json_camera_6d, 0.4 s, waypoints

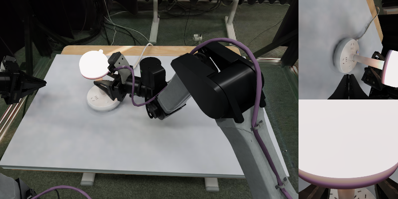R -149 -69 666, -93 -25 28, 37 -74 57, 50. L -318 -48 617, 63 -6 77, 45 -78 -43, 0. Camera 565, -3 -64 -77
{"right": {"position": [-0.149, -0.069, 0.666], "rotation": [-0.065, -0.631, -0.773, 0.366, -0.736, 0.570], "gripper": 0.050}, "left": {"position": [-0.318, -0.048, 0.617], "rotation": [-0.627, -0.621, 0.471, 0.453, -0.782, -0.428], "gripper": 0.000}}

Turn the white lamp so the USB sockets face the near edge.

{"right": {"position": [-0.159, -0.060, 0.678], "rotation": [-0.089, -0.663, -0.743, 0.371, -0.715, 0.593], "gripper": 0.049}, "left": {"position": [-0.318, -0.048, 0.617], "rotation": [-0.626, -0.622, 0.470, 0.453, -0.781, -0.429], "gripper": 0.000}}
